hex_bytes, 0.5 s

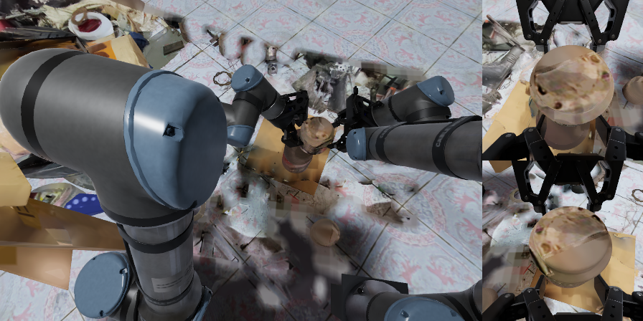R 243 742 381, -56 83 8, 15 0 99, 71. L 149 742 394, 56 83 -7, -13 0 -99, 70. Camera 1002, -6 92 38, 100 7 0

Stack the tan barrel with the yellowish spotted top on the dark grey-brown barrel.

8A08608FA8008008003496E17A17CE800800800349
